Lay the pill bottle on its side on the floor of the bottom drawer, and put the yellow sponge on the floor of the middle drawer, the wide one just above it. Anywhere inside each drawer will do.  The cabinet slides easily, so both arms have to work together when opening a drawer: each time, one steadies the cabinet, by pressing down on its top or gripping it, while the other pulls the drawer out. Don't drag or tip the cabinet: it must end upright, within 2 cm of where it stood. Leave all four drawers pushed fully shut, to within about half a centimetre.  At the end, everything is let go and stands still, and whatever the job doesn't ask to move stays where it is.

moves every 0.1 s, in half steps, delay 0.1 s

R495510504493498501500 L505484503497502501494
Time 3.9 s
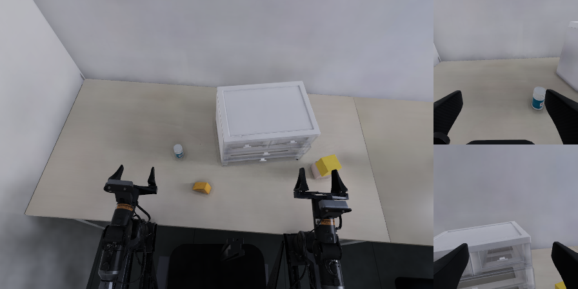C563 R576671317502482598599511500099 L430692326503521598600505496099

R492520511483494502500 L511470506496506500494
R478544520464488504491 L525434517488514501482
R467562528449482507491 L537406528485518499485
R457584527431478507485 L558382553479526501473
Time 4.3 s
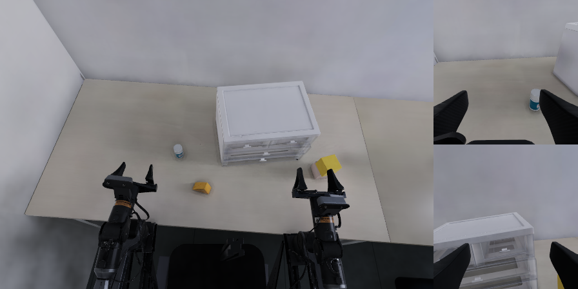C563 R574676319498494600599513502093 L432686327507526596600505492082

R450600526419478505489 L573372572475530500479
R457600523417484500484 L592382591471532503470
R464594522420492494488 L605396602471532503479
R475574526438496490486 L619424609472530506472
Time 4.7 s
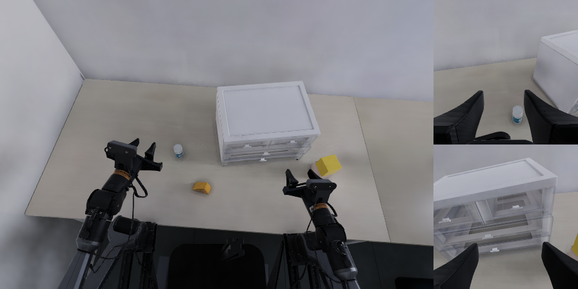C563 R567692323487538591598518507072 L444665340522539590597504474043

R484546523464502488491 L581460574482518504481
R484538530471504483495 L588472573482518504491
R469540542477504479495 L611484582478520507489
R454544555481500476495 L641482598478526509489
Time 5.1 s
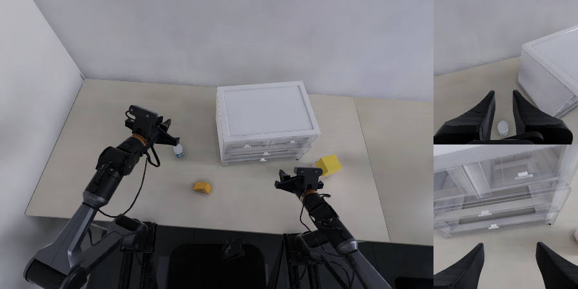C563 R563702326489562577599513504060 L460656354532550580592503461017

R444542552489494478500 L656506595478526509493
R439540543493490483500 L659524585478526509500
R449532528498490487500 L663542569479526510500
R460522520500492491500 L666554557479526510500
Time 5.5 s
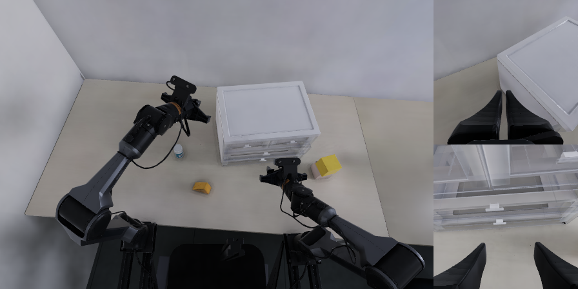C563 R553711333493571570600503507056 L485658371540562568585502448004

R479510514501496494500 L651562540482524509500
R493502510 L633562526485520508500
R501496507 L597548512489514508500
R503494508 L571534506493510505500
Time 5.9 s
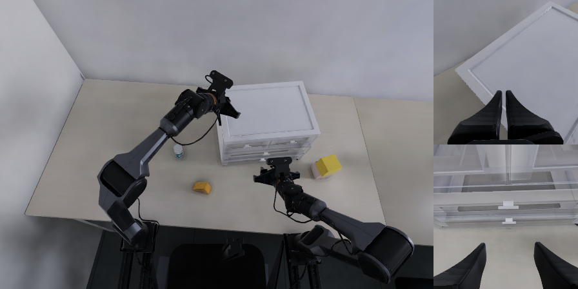C563 R549714334492572569599502510056 L509669379544571556578501437004

R503494508 L538516501496506503500
R503494508 L518506500
R505496507 L507500499
R505496507 L507498499
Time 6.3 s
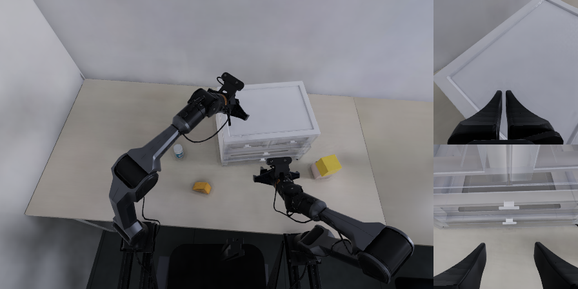C563 R549714334492572569599502510056 L515672379544573552576501435004

R503496506 L507498499
R503496506 L507498499
R503496506 L507500499
R503496506 L505500498
R505496507 L505502498
R505496507 L505502498
R505496507 L505502498
R503496506 L505500498
R503496506 L505500498
R503496506 L505500498
R502496505 L505500498
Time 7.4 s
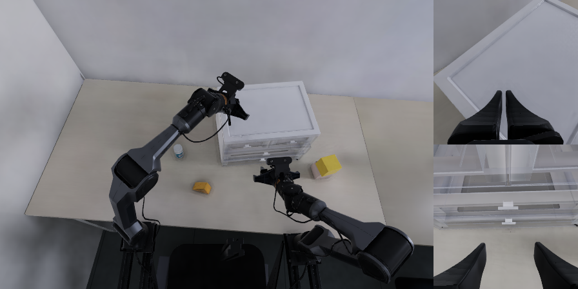C563 R549714334492572569600502510056 L515672379544573553576501435004

R502496505 L505500498
R502496505 L505500498
R502496505
R502496505
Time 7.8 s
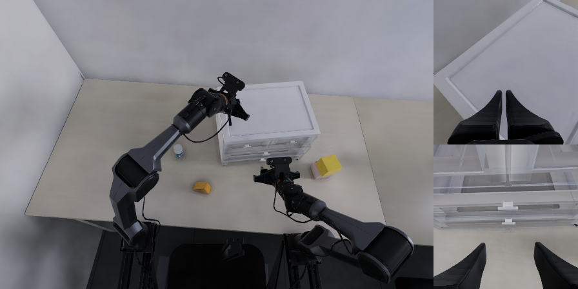C563 R549714334492572569600502510056 L516672379544573552576501435004

R502496505
R502496505
R502498505
hold
hold
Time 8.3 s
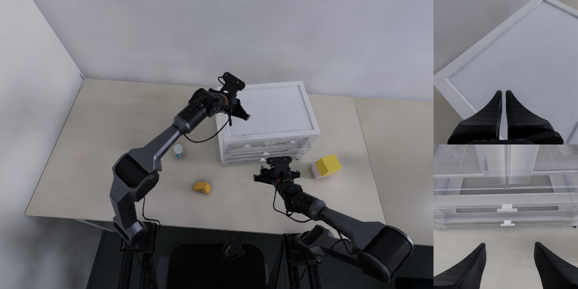C563 R550714335493572569600500510056 L516672379544573552576501435004

hold
hold
R498500508 L500506500
R497500514 L499512502
R495502531 L499526502
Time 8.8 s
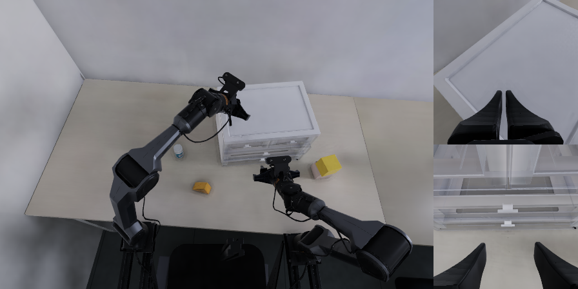C563 R549714336493572570599500510056 L516672379544573552576501435004

R492504545 L499538502
R490506554 L498550504
R490508554 L497554505
R491506543 L497558505
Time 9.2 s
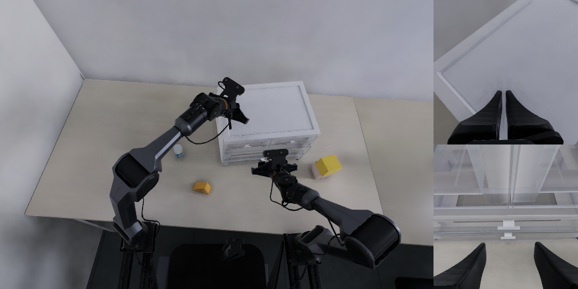C563 R548715343494571570600499510056 L516679379544574551576501434004

R493504535 L496560507
R495502522 L497560505
R497502514 L493578501
R499502506 L488590496491500504500
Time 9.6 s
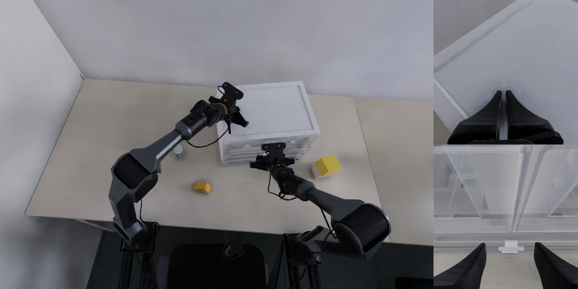C563 R547715348494572570599499510056 L517682380547568556575501434004

L484602492486500509500
R498498504501500503460 L480606490485498512500
R499498502501498503460 L478610486481498515500
R497498501500498500460 L477608484477498518500
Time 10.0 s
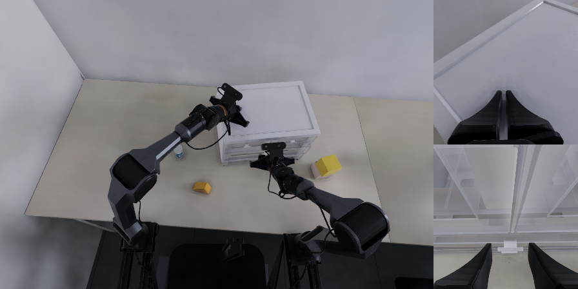C563 R548716349494572569600500509035 L519682382551562559575501434004

R497498501500498500472 L476608481476498519500
R496498500500498500472 L474608480476498519500
R496498500499498502472 L474608480476500519500
R497498501 L474608480476498521500
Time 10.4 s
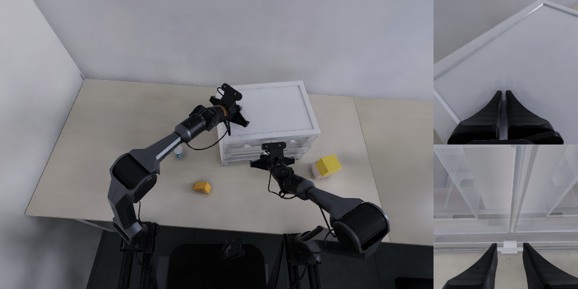C563 R548716349494572569600500509029 L519682382552561560575501434004

R497498501 L474608480476498521500
R496498500 L474608480474498520500
R496498500 L474608480474498520500
R497498501 L474608480476500521500
R496498500 L474608480476500521500
R496498500 L474608480476498521500
R496498500 L474608480474498520500
R497498501 L474608480474498520500
R496498500 L474608480476498521500
R496498500 L474608480476498521500
R497498496 L474608480474498520500
R497498492 L474608480474498520500
R500496475497498501490 L474608480474498520500
R502494458496500500490 L474608480476500521500
R506494431492500498490 L474608480476500521500
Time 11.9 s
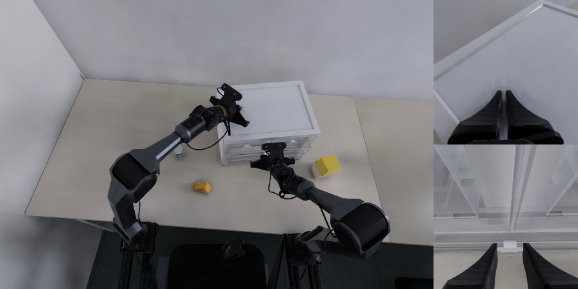C563 R548716348494572569600500509029 L519682382552560560575501434003

R509492412489500499490 L474608480476498521500
R510492395485500499490 L474608480474498520500
R509494383482500500490 L474608480474498520500
R510496390482500500490 L474608480474498520500
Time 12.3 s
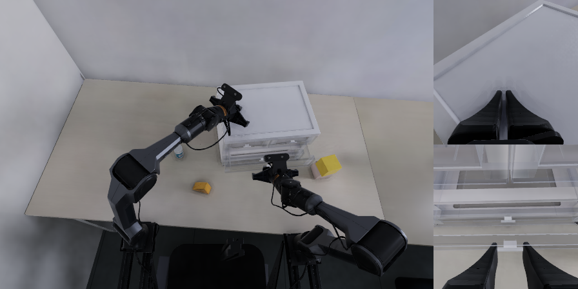C563 R549716333495577563600499509029 L519682382552560560575501434003

R509498401482498500490 L474608480476498521500
R507496427486498502490 L474608480476498521500
R505496446488498501490 L474608480474498520500
R502496470 L474608480474498520500
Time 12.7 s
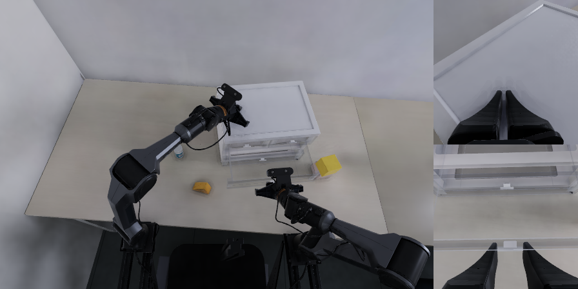C563 R551716318496583556600499509029 L519682382552560560575501434003

R501496485 L475608478474498520500
R499496493502498501528 L474608480474498520500
R500496496502498501528 L474608480474498520500
R500496496501500503522 L474608480476500521500
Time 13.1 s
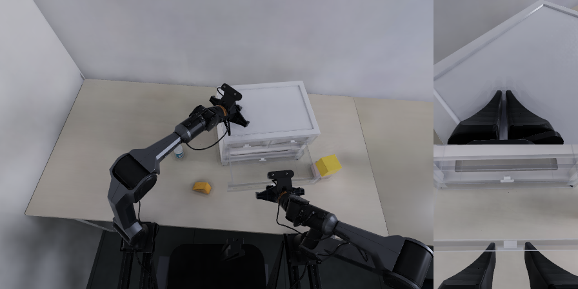C563 R551716316496584554600499510042 L519682382552560560575501434003

R500498496 L474608480476500521500
L474608480474498520500
L474608480474498520500
L475608478474498520500
L475608478474498520500
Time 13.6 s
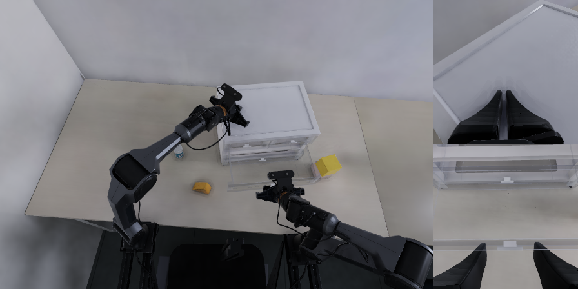C563 R551715316495584555600499510055 L519682382552560560575501434003

L473608479476498521500
L474608480474498520500
L474608480474498520500
L475608478474498520500
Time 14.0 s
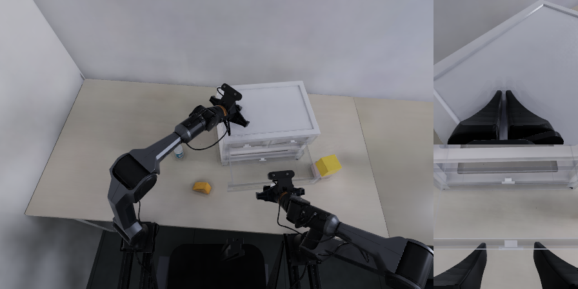C563 R551715316495583555600500510055 L519682382552560560575501434003

L473608479476498521500
L474608480474498520500
L474608480474498520500
R503498495 L475608478474498520500
R503494490 L473608479476498521500
R494484481498496499500 L474608480476498521500
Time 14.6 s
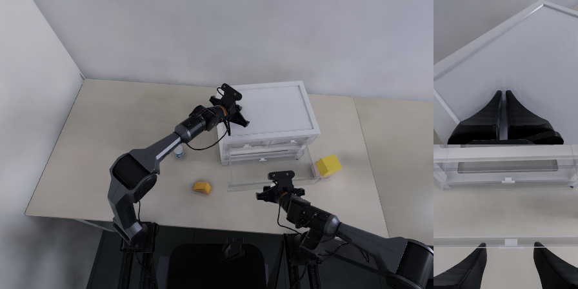C563 R551715315494583555600500510055 L519682382552560560575501434003

R485476477495494497500 L475608478474498520500
R457458473490484497500 L473608479474498520500
R433444472486474497500 L473608479474498520500
R399432481486456497500 L475608478475500523500
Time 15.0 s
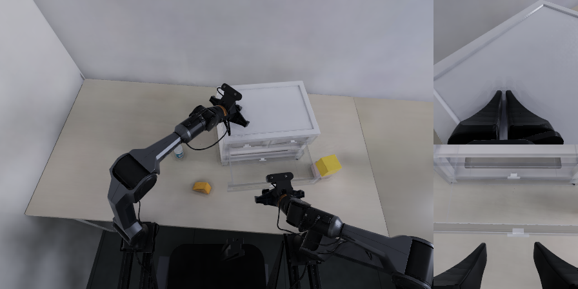C563 R547710311493585551599500514055 L519682382552560560575501434003

R377430490484442496500 L474608480475500523500
R355440510491426491505 L473608479474498520500
R344450523495418488505 L474608477474498520500
R341480537498412483500 L474608480474498520500
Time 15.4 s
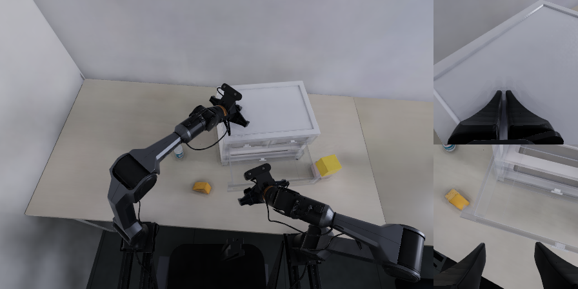C563 R527699310481590540589499545058 L519682382552560560575501434003

R338502547499408481500 L474608480473498522500
R353548548495410479500 L473608479475500523500
R366582545489414478500 L473608479476498521500
R398604535483428480500 L473608479476498521500
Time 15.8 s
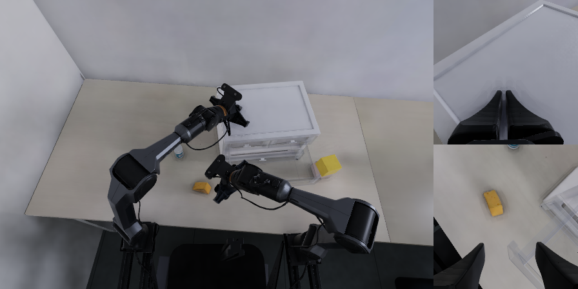C563 R502703316476594523556494583060 L519682382552560560575501434003

R424608526481440484500 L475608478474498520500
R453584516485458490500 L475608478474498520500
R473562513489472494500 L475608478474498520500
R486530511495486497500 L473608479475498523500
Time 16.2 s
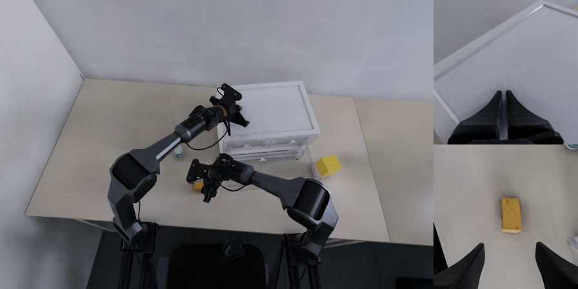C563 R490720318481598505525499597060 L519682382552560560575501434003

R493512510498494499500 L473608479475498523500
R495500509 L473608479474498520500
R497498510 L473608479474498520500
R497500510 L475608478474500520500
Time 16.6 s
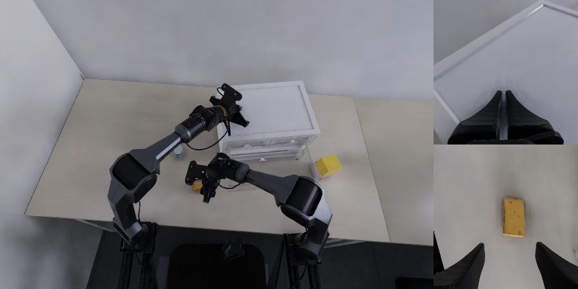C563 R489723318483598503521501598060 L519682382552560560575501434003

R497500510 L475608478474500520500
R497500510 L473608479473498522500
R497500510 L473608479475498523500
R497500510 L475608478476498521500
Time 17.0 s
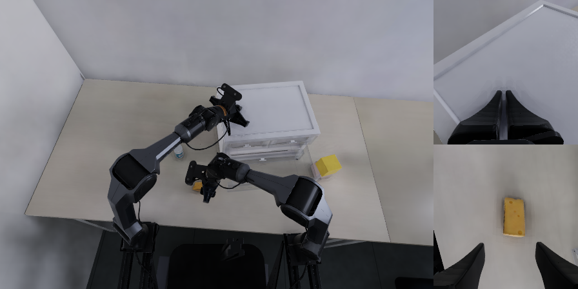C563 R489723318483598503521501598060 L519682382552560560575501434003

R498500508 L475608478474498520500
R497500505 L473608479474498520500
R496500503 L473608479473498522500
L474608480475500523500
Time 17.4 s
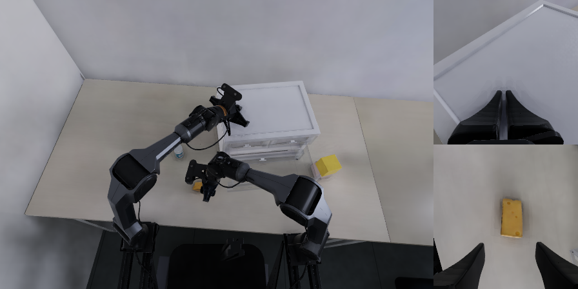C563 R489723319482598503521501598060 L519682382552560560575501434003

L473608479475500523500
L473608479475498523500
R494510503 L475608478474498520500
R488518505499504502500 L475608478474498520500
R481538510 L473608479474498520500
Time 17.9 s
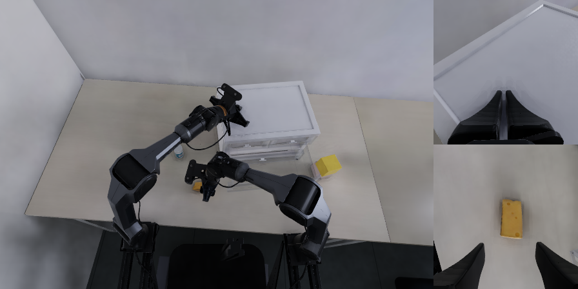C563 R489724320483598503521501598060 L519682382552560560575501434003

R474552511501506503500 L473608479475500523500
R477556510504506502500 L475608478475500523500
R480554508 L474608480473498522500
R485542503 L473608479474498520500
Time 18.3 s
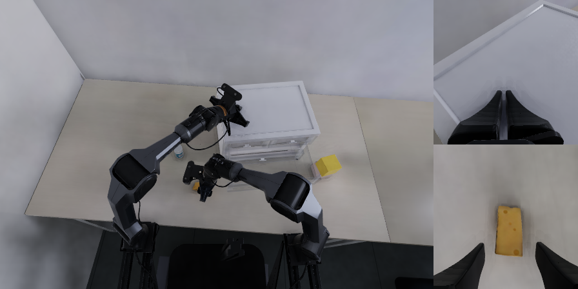C563 R486732321483598503524502597060 L519682382552560560575501434003

R489532499 L474608477474498520500
R495518497 L474608480475500523500
R498510495 L474608480475500523500
R499506493500500500495 L474608477476498521500
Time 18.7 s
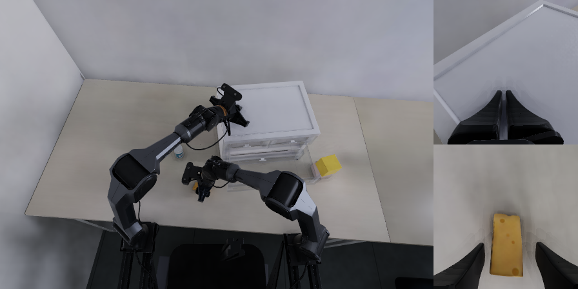C563 R485736322482598504525501597060 L519682382552560560575501434003

R499504493500500500495 L474608477474498520500
R501504494500500500490 L473608479473498522500
R501506494500498500490 L473608479473498522500
R501504494500498500490 L475608478475500523500
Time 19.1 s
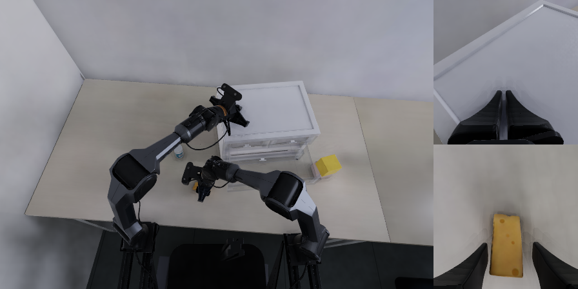C563 R485736322482598504525501597050 L519682382552560560575501434003

R501504494500500500490 L475608478475500523500
R501504494500500500490 L474608477474498520500
R501504494500500500490 L473608479474498520500
R500504496500500500490 L473608479473498522500
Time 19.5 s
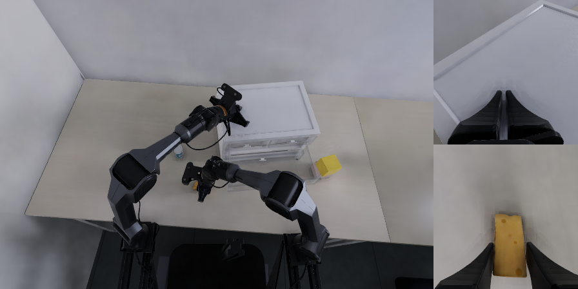C563 R485737322482598504525501597035 L519682382552560560575501434003

R500504496500500500490 L474608480475500523500
R500502496500500500490 L475608478475500523500
R500502496500500500490 L474608477475500523500
R500504496500500500490 L474608477474498520500
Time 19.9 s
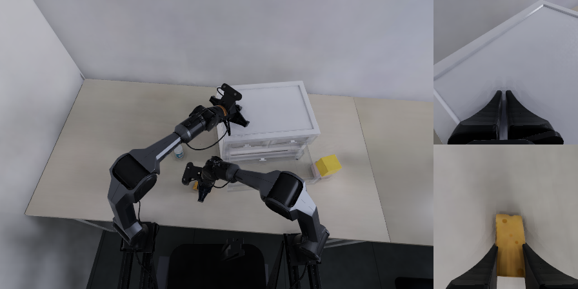C563 R485737322482598504525501597025 L519682382552560560575501434003

R500504496500500500495 L473608479474498520500
R500502496500500500495 L474608480473498522500
R500480496500500500495 L475608478475500523500
R500458496500500500505 L474608477475500523500
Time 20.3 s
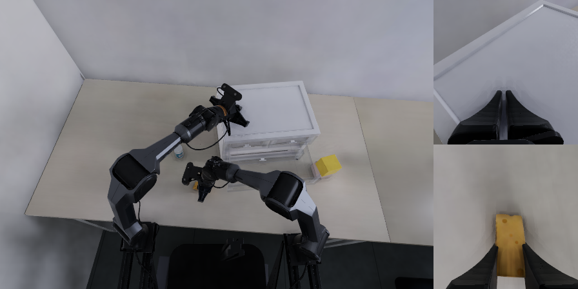C563 R485737322482598504525501597024 L519682382552560560575501434003

R500438496 L473608479475500523500
R499424497 L474608480474498520500
R499444497 L473608479474498520500
R499468497 L473608479473498522500
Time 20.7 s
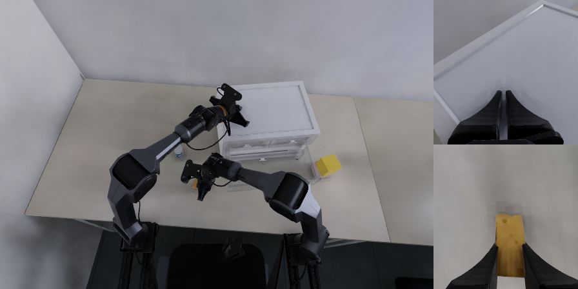C563 R484729322481598503525502597024 L519682382552560560575501434003

R501484498 L474608480475498523500
R501490498 L475608478474498520500
R498490499 L474608477474498520500
R498490499 L473608479473498522500
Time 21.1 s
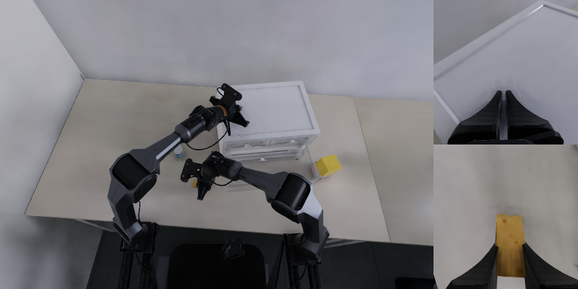C563 R485727322482598503525502597024 L519682382552560560575501434003

R498490499 L473608479475500523500
R500490500 L475608478476500521500
R500490500 L475608478473500522500
R498490499 L473608479474498520500
R498490499 L473608479474498520500
R498490499 L475608478473498522500
R498490499 L475608478473498522500
R500490500 L473608479475498523500
R500492500 L473608479474498520500
R500494500 L473608479474498520500
R500494500 L475608478474498520500
R500494500 L474608480475500523500
R500496500 L473608479475500523500
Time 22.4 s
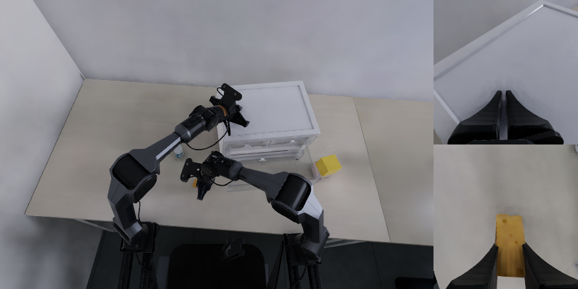C563 R484727322481598503525502597024 L519682382552560560575501434003

L474608477475500523500
L475608478474498520500
L474608480474498520500
L473608479473498522500
R505484503502506501500 L474608477475500523500
R511470508503514504500 L475608478475500523500
R528442512503530506500 L474608480473500522500
R543424513504542509500 L473608479474498520500
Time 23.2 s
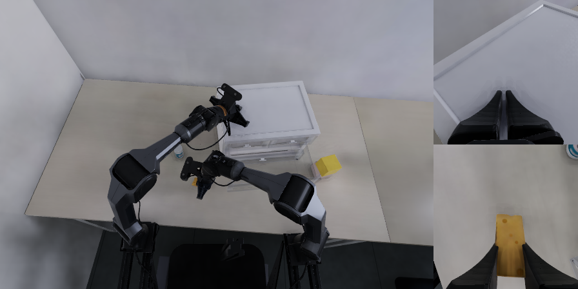C563 R485722322480598505529501596024 L519682382552560560575501434003

R563408513504556513500 L474608477474498520500
R579398514503564515500 L473608479473498522500
R594406515503568515500 L474608480475498523500
R603414515503568515500 L474608480475500523500
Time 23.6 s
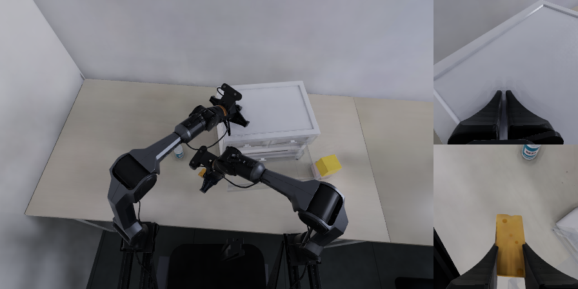C563 R493705324474595516556501583024 L519682382552560560575501434003

R618442521503570508500 L474608477474498520500
R629464524501570503500 L475608478474498520500
R638488529499572497500 L474608480473498522500
R641504528500570496500 L473608479475500523500
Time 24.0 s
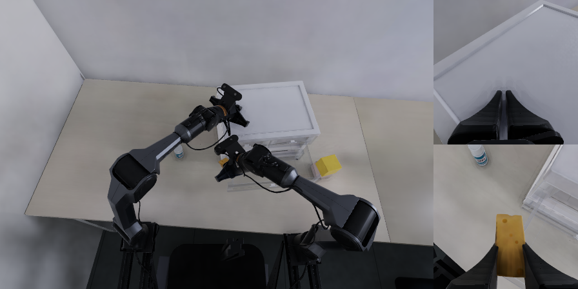C563 R512693327478593528583503555024 L519682382552560560575501434003

R626512527503564495500 L474608477475500523500
R610514523503556495500 L475608478475500523500
R585524519505544496500 L475608478474498520500
R566536516504534497500 L473608479474498520500
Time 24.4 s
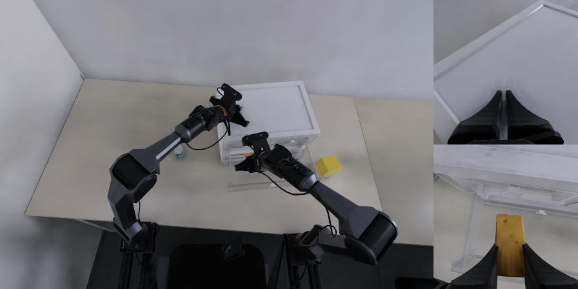C563 R531694331491593536597501523024 L519682382552560560575501434003

R543556513504522497500 L473608479473498522500
R525570513504514500500 L474608480475500523500
R513576509504506502500 L475608478475500523500
R507580508 L474608477475498523500
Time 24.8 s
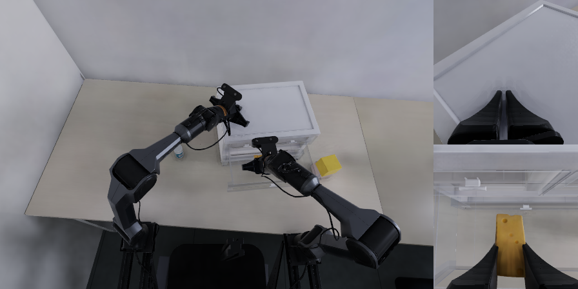C563 R538702332496592538599499511024 L519682382552560560575501434003

R503570506 L473608479474498520500
R502558505 L473608479474498520500
R503540504 L474608480473498522500
R503530504 L475608478473498522500
